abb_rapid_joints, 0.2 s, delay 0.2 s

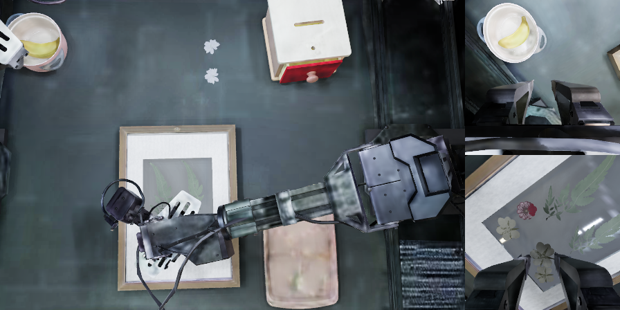R joints 13 33 -18 0 74 47, -119 20 59, 0 -2 -100, 84 -55 1, 27. L joints 49 -18 32 0 75 -7, 187 303 167, 1 -1 -100, -57 -82 0, 24. Camera -79 -55 810, 14 -4 -99, -1 -100 4
T_ROB_R: MoveAbsJ [13.1,33.2,-17.8,-0.1,74.1,46.7], vmax, fine, tool0;
T_ROB_R: g_MoveTo 26.8;
T_ROB_L: MoveAbsJ [49.0,-17.6,31.9,0.0,74.9,-7.0], vmax, fine, tool0;
T_ROB_L: g_MoveTo 24.1;

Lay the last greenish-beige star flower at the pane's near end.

T_ROB_R: MoveAbsJ [15.0,34.3,-19.3,0.1,74.0,44.4], vmax, fine, tool0;
T_ROB_R: g_MoveTo 24.5;
T_ROB_L: g_MoveTo 23.8;
